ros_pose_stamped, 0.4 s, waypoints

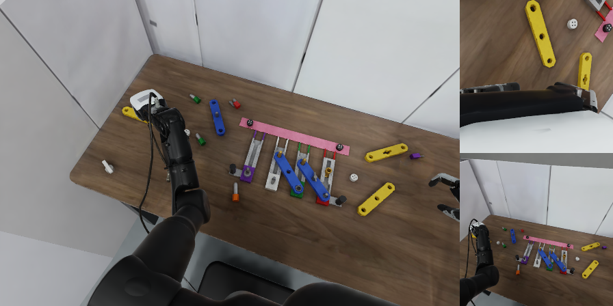R 419 -349 136, 15 32 -94, 79 53 31, 47, tips -49 125 171, -44 187 168, -39 122 101, -55 121 97, -76 122 92. L 459 475 52, 0 -1 -100, 75 67 -1, 28, tips 29 132 176, 27 177 174, 27 120 107, 46 120 106, 67 124 106. Camera 56 99 807, 42 13 -90, 31 -95 0
right_pose: {position: {x: 0.4187, y: -0.3489, z: 0.1361}, orientation: {x: -0.450, y: -0.875, z: -0.179, w: 0.004}}
right_gripper: {position: 0.0469}
right_thumb: {thumb_x: -0.0485, thumb_y: 0.1245, thumb_z: 0.1708}
right_index: {index_x: -0.0444, index_y: 0.1875, index_z: 0.1676}
right_middle: {middle_x: -0.0392, middle_y: 0.1219, middle_z: 0.1005}
right_ring: {ring_x: -0.0553, ring_y: 0.1214, ring_z: 0.0965}
right_little: {little_x: -0.0760, little_y: 0.1216, little_z: 0.0916}
left_pose: {position: {x: 0.4589, y: 0.4753, z: 0.0515}, orientation: {x: 0.409, y: 0.913, z: -0.004, w: 0.004}}
left_gripper: {position: 0.0278}
left_thumb: {thumb_x: 0.0290, thumb_y: 0.1324, thumb_z: 0.1757}
left_index: {index_x: 0.0269, index_y: 0.1772, index_z: 0.1741}
left_middle: {middle_x: 0.0274, middle_y: 0.1203, middle_z: 0.1069}
left_ring: {ring_x: 0.0462, ring_y: 0.1196, ring_z: 0.1063}
left_little: {little_x: 0.0665, little_y: 0.1240, little_z: 0.1057}

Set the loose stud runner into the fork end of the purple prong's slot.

right_gripper: {position: 0.0453}
right_thumb: {thumb_x: -0.0485, thumb_y: 0.1244, thumb_z: 0.1708}
right_index: {index_x: -0.0445, index_y: 0.1882, index_z: 0.1677}
left_pose: {position: {x: 0.4532, y: 0.4607, z: 0.0459}, orientation: {x: 0.444, y: 0.896, z: -0.005, w: 0.006}}
left_gripper: {position: 0.0249}
left_thumb: {thumb_x: 0.0290, thumb_y: 0.1323, thumb_z: 0.1758}
